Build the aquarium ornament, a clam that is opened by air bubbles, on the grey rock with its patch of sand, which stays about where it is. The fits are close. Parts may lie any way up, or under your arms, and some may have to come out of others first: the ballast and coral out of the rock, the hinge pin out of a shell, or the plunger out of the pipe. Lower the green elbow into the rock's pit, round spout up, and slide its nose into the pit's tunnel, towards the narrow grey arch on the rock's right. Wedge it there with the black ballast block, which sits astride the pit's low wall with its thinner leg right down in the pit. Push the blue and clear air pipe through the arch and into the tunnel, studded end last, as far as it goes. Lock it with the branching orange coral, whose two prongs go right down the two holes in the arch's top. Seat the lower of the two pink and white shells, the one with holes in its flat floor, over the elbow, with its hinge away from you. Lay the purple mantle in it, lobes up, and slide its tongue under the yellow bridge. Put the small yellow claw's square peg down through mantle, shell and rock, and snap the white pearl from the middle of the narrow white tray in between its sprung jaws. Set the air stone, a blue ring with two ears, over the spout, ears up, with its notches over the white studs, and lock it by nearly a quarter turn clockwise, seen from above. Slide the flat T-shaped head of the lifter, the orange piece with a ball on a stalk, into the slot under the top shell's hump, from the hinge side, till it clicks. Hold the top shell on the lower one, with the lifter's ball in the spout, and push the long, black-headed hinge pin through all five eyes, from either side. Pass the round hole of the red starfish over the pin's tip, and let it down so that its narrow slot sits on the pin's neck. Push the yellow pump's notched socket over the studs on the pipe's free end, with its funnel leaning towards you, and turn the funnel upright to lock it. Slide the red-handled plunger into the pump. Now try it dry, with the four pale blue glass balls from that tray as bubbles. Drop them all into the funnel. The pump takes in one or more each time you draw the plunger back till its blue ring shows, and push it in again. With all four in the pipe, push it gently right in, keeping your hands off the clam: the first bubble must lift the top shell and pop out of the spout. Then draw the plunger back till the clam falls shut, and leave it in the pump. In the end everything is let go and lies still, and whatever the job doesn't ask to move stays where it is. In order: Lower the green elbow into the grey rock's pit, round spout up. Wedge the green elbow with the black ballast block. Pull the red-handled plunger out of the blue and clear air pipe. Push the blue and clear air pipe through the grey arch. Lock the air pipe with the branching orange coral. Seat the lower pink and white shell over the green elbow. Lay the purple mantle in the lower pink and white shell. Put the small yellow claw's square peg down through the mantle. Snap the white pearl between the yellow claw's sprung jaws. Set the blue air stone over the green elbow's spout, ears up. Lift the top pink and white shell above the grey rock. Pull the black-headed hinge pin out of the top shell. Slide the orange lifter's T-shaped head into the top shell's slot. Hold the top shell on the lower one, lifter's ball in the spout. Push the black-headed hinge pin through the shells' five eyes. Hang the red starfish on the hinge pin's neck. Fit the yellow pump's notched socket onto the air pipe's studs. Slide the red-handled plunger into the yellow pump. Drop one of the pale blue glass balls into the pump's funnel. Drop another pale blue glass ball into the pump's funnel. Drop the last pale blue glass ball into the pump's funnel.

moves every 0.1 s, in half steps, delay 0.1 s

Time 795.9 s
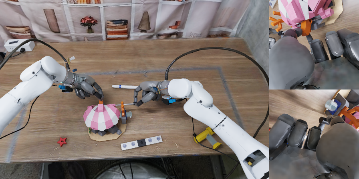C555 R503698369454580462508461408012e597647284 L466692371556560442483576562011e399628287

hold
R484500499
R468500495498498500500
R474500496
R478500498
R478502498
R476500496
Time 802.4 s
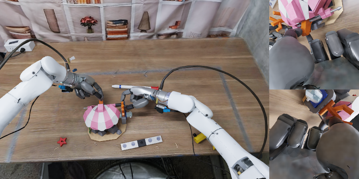C555 R489698365430561463536484408000e589654280 L466692371556560442483576562011e399628287

hold
L500500500500500500522
L500500500500500500522
L500500500500500500511
hold
hold
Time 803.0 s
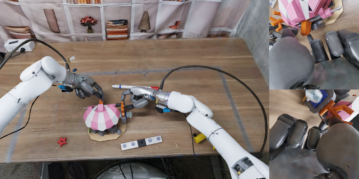C555 R489698365430561463536484408000e589654280 L466692371556560442483576562028e399627287

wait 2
L491490509
L482480519
L469470513506500503500
L460466503512500505500
L450472478521502510506
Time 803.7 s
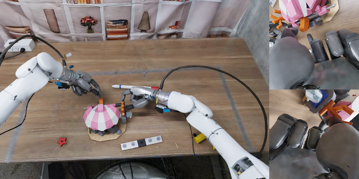C555 R489698365430561463536484408000e589654280 L462688372555561444482575564029e397625286

L449478460527504510506
L466488457519504508500
L468498455519504508500
L462504447525504510500
L457510444523502512500
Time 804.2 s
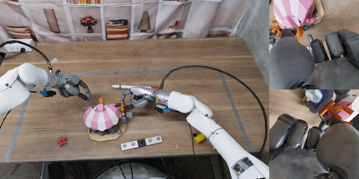C555 R489698365430561463536484408000e589654280 L451684365549576457478559578033e385621270

L461514442521504510507
L461520440523506510507
L459524442521504512500e477446422
L461530440521504512505e486446429
L461532442523504510505
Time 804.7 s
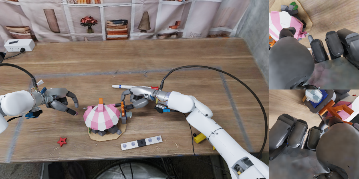C555 R489698365430561463536484408000e589654280 L439687352540588474475538589040e376610250

L459538438521504512500
L457542438523504512500e509528396
L445548435527502512500e517554373
L440552431527500510500e524564364
L445544441517496508500e523548394
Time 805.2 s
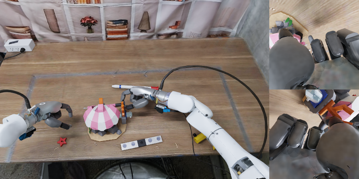C555 R489698365430561463536484408000e589654280 L430696340530595494478513597043e377612231

L464536457508496503500
L478522478512500505500
L478526478510500505500
L484524481506500503500e513518471
L485518485504500502500e512518475
